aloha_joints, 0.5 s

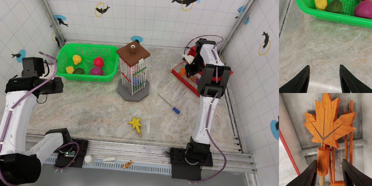R joints -4 141 125 -73 -3 -36, 484 -333 44, 4 5 -100, 53 -85 -2, 34. L joints 11 53 54 -58 -1 0, 231 356 199, 55 12 -83, 21 -98 0, 40. Camera -156 -47 829, 52 2 -85, 8 -100 2
[0.195, 0.919, 0.942, -1.007, -0.012, 0.002, 0.42, -0.069, 2.458, 2.188, -1.273, -0.056, -0.626, 0.35]

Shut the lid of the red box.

[0.195, 0.919, 0.942, -1.007, -0.012, 0.002, 0.42, -0.068, 2.395, 2.330, -1.419, -0.046, -0.561, 0.35]
